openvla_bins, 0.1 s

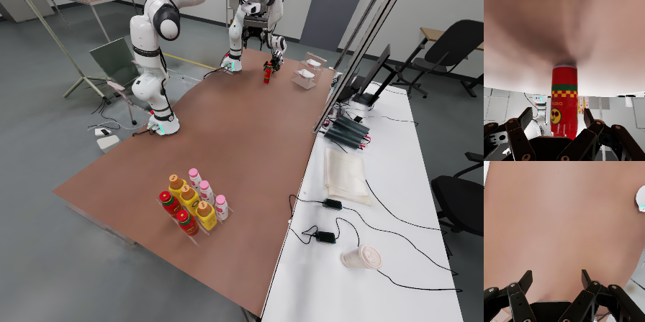R 68 -678 988, -7 58 81, -100 -9 -2, 85. L 261 -884 1616, -47 86 -19, 87 43 -25, 86. Camera 875, 6 -58 -81

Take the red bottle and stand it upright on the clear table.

128 128 128 128 128 128 255 130 124 129 128 128 128 255
